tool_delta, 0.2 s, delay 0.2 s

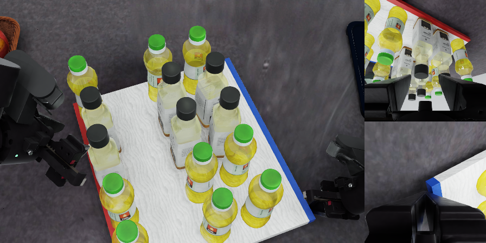R 230 730 252, -48 87 8, -87 -48 -9, 0. L -153 523 280, 38 81 45, -76 0 65, 49. Camera 760, 0 86 51, 100 0 0

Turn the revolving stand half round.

R552539510498491484500 L496499497501497500501
